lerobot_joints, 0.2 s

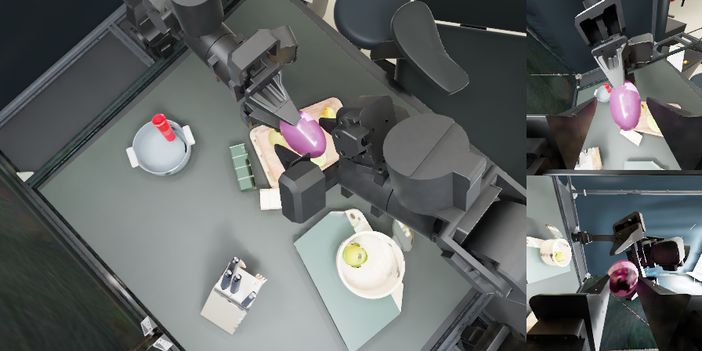R joints 5 69 48 22 1 -90, 21 -52 326, 6 100 2, 1 -2 100, 29. L joints -2 99 109 -42 1 23, 25 -30 332, 3 -84 -55, -93 17 -32, 74. Camera 150 24 756, -12 -13 -98, -70 72 -1
{"right_j1.pos": 5.4, "right_j2.pos": 68.7, "right_j3.pos": 47.7, "right_j4.pos": 22.3, "right_j5.pos": 1.0, "right_j6.pos": -89.7, "right_grip.pos": 33, "left_j1.pos": -2.4, "left_j2.pos": 99.5, "left_j3.pos": 108.8, "left_j4.pos": -42.4, "left_j5.pos": 0.9, "left_j6.pos": 23.0, "left_grip.pos": 86}

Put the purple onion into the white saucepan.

{"right_j1.pos": 5.3, "right_j2.pos": 68.7, "right_j3.pos": 47.7, "right_j4.pos": 22.3, "right_j5.pos": 1.0, "right_j6.pos": -89.7, "right_grip.pos": 0, "left_j1.pos": -2.4, "left_j2.pos": 99.4, "left_j3.pos": 108.8, "left_j4.pos": -42.4, "left_j5.pos": 0.9, "left_j6.pos": 23.0, "left_grip.pos": 83}
